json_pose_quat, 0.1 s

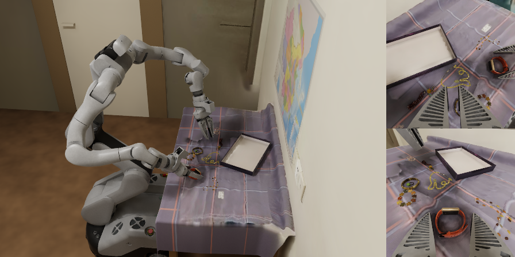R 396 -167 24, 53 52 -67, 70 -71 0, 92. L 456 32 124, 28 -27 -92, -70 -71 0, 24. Camera 539 -1547 1255, -9 82 -56, 99 11 0
{"right": {"position": [0.396, -0.167, 0.024], "rotation": [0.154, -0.845, -0.347, -0.376], "gripper": 0.092}, "left": {"position": [0.456, 0.032, 0.124], "rotation": [0.075, 0.907, -0.370, 0.185], "gripper": 0.024}}

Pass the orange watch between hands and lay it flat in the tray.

{"right": {"position": [0.396, -0.167, 0.020], "rotation": [0.154, -0.845, -0.346, -0.376], "gripper": 0.091}, "left": {"rotation": [0.076, 0.907, -0.370, 0.186]}}
